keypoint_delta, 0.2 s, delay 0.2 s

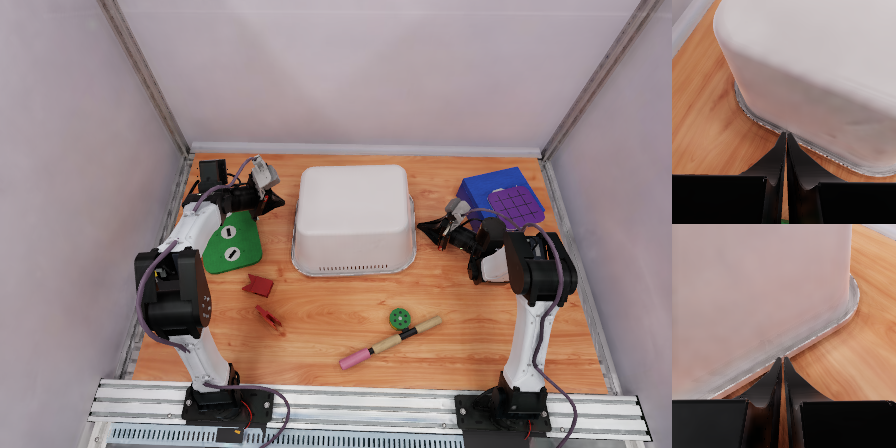R 230 942 548, -80 9 59, 60 1 80, 0. L -153 826 555, 82 40 41, 41 9 -91, 0. Camera 970, -1 86 51, 100 1 0

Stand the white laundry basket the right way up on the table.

L518510497505494490506497490
